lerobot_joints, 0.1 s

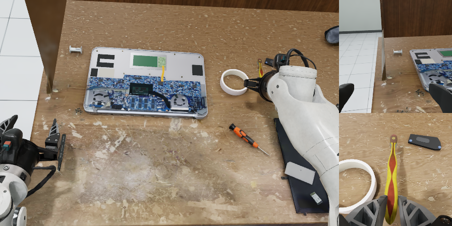R joints -47 -43 49 -71 77 43 -27, 610 -380 61, 65 -10 -75, -15 -99 0, 14. L joints 111 -80 -93 -123 -7 27 -5, 458 207 121, 95 -13 -28, -14 -99 -2, 82. Camera 5 2 850, 55 -12 -83, -7 -99 10
{"right_j1.pos": -47.4, "right_j2.pos": -43.2, "right_j3.pos": 48.5, "right_j4.pos": -71.1, "right_j5.pos": 77.1, "right_j6.pos": 43.1, "right_j7.pos": -27.2, "right_grip.pos": 16, "left_j1.pos": 110.9, "left_j2.pos": -80.4, "left_j3.pos": -92.5, "left_j4.pos": -122.8, "left_j5.pos": -6.8, "left_j6.pos": 26.8, "left_j7.pos": -4.7, "left_grip.pos": 100}

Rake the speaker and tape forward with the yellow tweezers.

{"right_j1.pos": -41.6, "right_j2.pos": -45.7, "right_j3.pos": 45.6, "right_j4.pos": -59.9, "right_j5.pos": 72.1, "right_j6.pos": 42.6, "right_j7.pos": -19.3, "right_grip.pos": 0, "left_j1.pos": 110.9, "left_j2.pos": -80.4, "left_j3.pos": -92.5, "left_j4.pos": -122.8, "left_j5.pos": -6.8, "left_j6.pos": 26.8, "left_j7.pos": -4.7, "left_grip.pos": 100}
